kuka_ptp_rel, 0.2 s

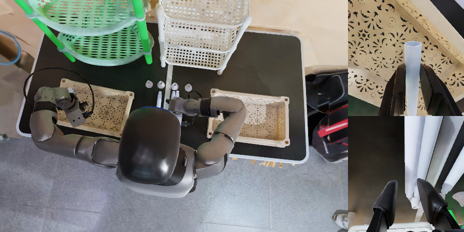R joints -78 -40 92 -18 -40 5 72, 236 -38 40, 24 -2 -97, 3 100 -1, 27. L joints -14 87 -17 26 45 -71 -42, 164 352 70, -4 -1 -100, -54 84 1, 16. Camera -27 -35 920, 24 1 -97, 10 -99 2

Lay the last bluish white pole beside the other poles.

R: PTP_REL {A1 -0.08, A2 0.30, A3 0.05, A4 0.06, A5 0.06, A6 0.25, A7 0.45}
R: GRIP(26.1)
L: PTP_REL {A1 -0.99, A2 -0.15, A3 -0.40, A4 0.57, A5 -0.15, A6 -0.45, A7 -0.21}
L: GRIP(0.0)
